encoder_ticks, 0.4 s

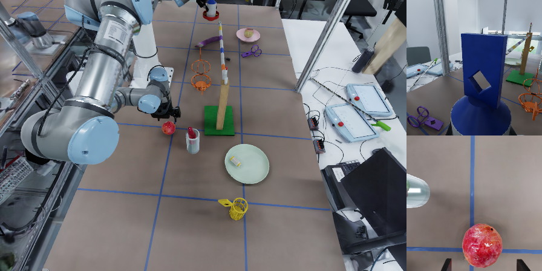R joints 12 -117 132 -60 98 171, 181 -426 103, 0 0 -100, -100 1 0, 87. L joints -37 -66 -107 -202 -91 -26, 369 432 293, 55 -75 -38, -81 -59 0, 65. Camera 406 -1129 996, -2 57 -82, 100 7 2
2183,712,3545,1360,3159,3996,87,1628,1293,830,-256,1013,1756,65

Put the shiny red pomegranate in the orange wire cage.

2164,765,3439,1415,3146,4010,87,1628,1293,830,-256,1013,1756,25
